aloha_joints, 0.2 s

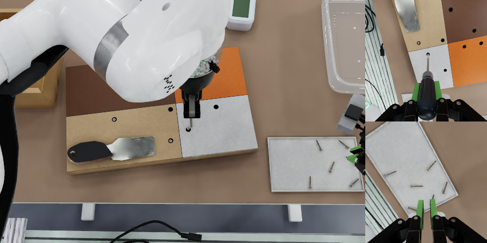R joints 12 -31 -7 -164 8 139 -61, 357 -352 72, 7 16 -98, 89 -46 -1, 14. L joints -27 6 -18 -102 3 106 -134, 426 5 216, 0 0 -100, 100 2 0, 27. Camera 153 0 856, 34 3 -94, 1 -100 -3
[-0.463, 0.097, -0.306, -1.772, 0.046, 1.852, -2.337, 0.31, 0.201, -0.538, -0.127, -2.855, 0.139, 2.419, -1.062, 0.16]

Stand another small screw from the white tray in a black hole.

[-0.463, 0.097, -0.306, -1.771, 0.047, 1.851, -2.337, 0.00, 0.087, -0.475, 0.006, -2.842, 0.054, 2.415, -0.767, 0.17]
